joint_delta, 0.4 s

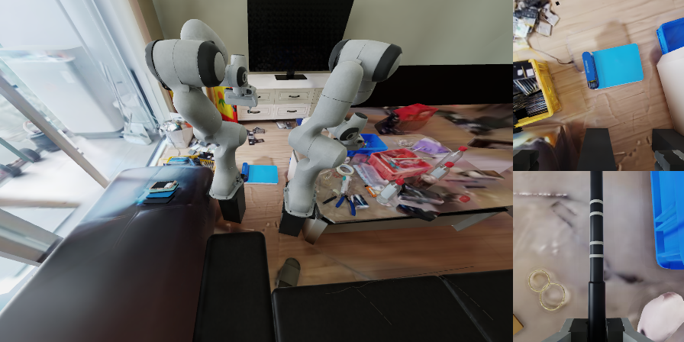R joints -32 15 1 -152 20 169 -21, 356 -453 74, 9 3 -100, 25 -97 0, 12. L joints 0 -38 -1 -159 -1 119 45, 325 215 307, -3 -1 -100, 1 -100 0, 78. Camera -597 -104 760, 68 16 -72, 24 -97 0

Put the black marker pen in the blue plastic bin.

R563525400659418356750488 L500500500500500500500501
